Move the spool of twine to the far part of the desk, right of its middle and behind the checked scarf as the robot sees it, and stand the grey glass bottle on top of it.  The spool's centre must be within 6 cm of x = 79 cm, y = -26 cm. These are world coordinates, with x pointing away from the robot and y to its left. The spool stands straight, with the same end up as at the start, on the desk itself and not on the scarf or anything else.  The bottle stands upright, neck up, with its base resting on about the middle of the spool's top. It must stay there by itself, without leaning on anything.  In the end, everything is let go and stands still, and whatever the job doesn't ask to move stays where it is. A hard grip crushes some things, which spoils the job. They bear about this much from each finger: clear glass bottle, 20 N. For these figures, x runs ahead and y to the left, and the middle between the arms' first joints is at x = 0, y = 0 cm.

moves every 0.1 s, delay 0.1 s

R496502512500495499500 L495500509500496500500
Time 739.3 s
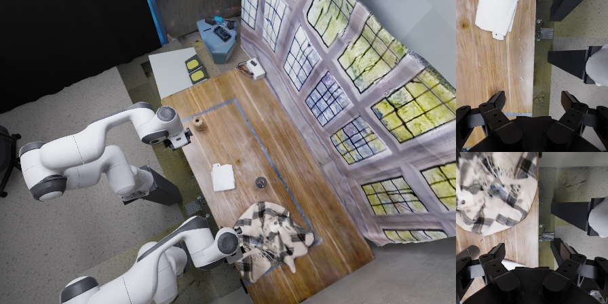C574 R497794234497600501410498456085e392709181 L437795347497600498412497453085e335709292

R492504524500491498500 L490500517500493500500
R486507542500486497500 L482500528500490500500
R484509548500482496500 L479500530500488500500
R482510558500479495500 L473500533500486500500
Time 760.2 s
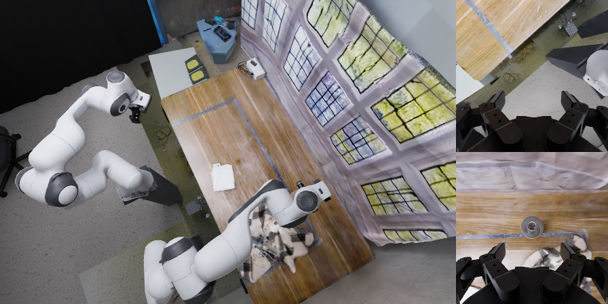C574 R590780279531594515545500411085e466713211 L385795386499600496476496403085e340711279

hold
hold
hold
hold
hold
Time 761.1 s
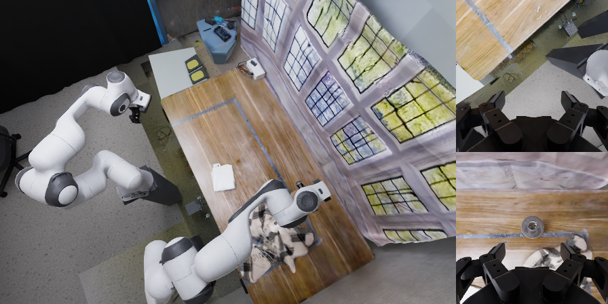C574 R590780279530594516545500411085e467713211 L385795386499600496476496403085e340711279

hold
hold
hold
hold
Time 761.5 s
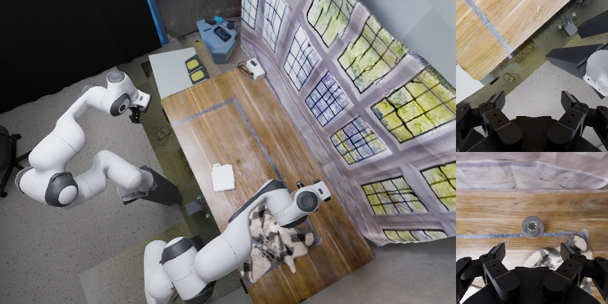C574 R590780279530594516545500411085e467713211 L385795386499600496476496403085e340711279

hold
hold
hold
hold
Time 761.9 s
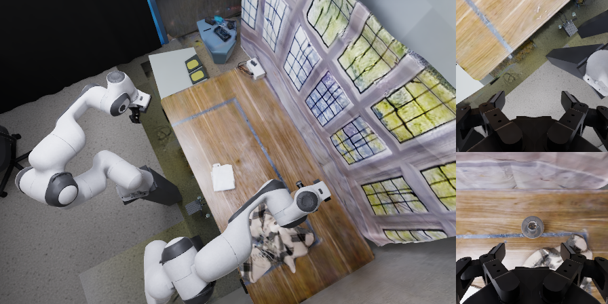C574 R590780279530594516545500411085e467713211 L385795386499600496476496403085e340711279

done
